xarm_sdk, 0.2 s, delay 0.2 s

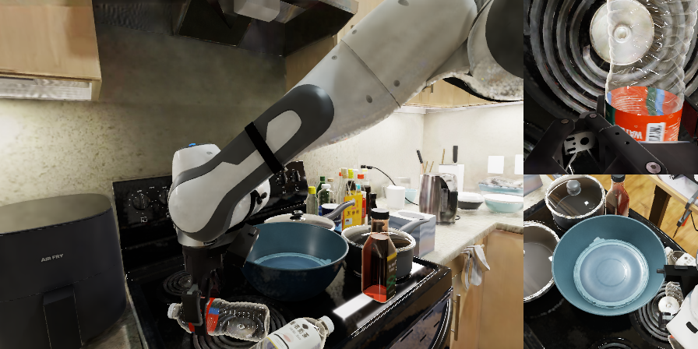R 632 310 39, 1 0 -100, -70 71 -1, 70. Camera 179 481 392, 81 -57 -14, -58 -81 -4
arm.set_servo_cartesian([631.9, 310.3, 38.8, -179.6, 0.1, -135.6])
arm.set_gripper_position(670)

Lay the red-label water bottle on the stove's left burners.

arm.set_servo_cartesian([627.8, 308.5, 64.3, -180.1, -0.1, -135.1])
arm.set_gripper_position(786)
